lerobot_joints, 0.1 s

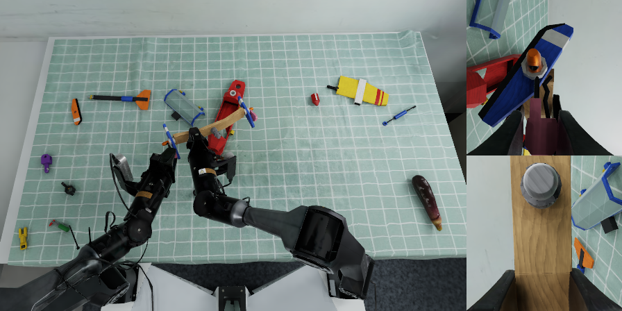R joints 67 116 -74 81 -50 41, 356 95 162, 92 23 -31, -32 2 -95, 30. L joints -45 63 -23 -66 -31 -44, 288 149 195, 90 -27 -35, 35 -2 94, 20. Camera 6 0 928, 36 -1 -93, -2 -100 0
{"right_j1.pos": 66.5, "right_j2.pos": 115.9, "right_j3.pos": -73.8, "right_j4.pos": 80.9, "right_j5.pos": -50.5, "right_j6.pos": 41.1, "right_grip.pos": 29, "left_j1.pos": -44.9, "left_j2.pos": 62.8, "left_j3.pos": -23.4, "left_j4.pos": -66.5, "left_j5.pos": -30.5, "left_j6.pos": -43.6, "left_grip.pos": 19}

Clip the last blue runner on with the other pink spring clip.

{"right_j1.pos": 66.5, "right_j2.pos": 115.9, "right_j3.pos": -73.8, "right_j4.pos": 80.9, "right_j5.pos": -50.5, "right_j6.pos": 41.1, "right_grip.pos": 17, "left_j1.pos": -45.0, "left_j2.pos": 62.8, "left_j3.pos": -23.3, "left_j4.pos": -66.8, "left_j5.pos": -30.7, "left_j6.pos": -43.3, "left_grip.pos": 13}
